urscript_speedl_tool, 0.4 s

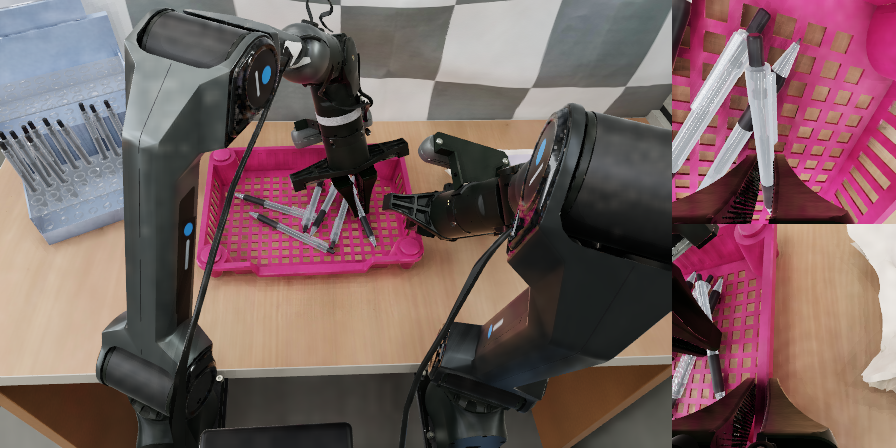R 122 537 434, -35 80 49, 93 37 6, 7. L 44 559 480, 22 94 -25, 94 -13 32, 9. Camera 581, 2 78 62, 100 -2 0

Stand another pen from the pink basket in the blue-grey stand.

speedl(in_tool([0.000, 0.000, 0.000, 0.00, 0.00, 0.00]), a=5) # right
rq_move(252) # right
speedl(in_tool([-0.026, -0.003, -0.130, -0.24, 0.33, 0.03]), a=5) # left
rq_move(247) # left
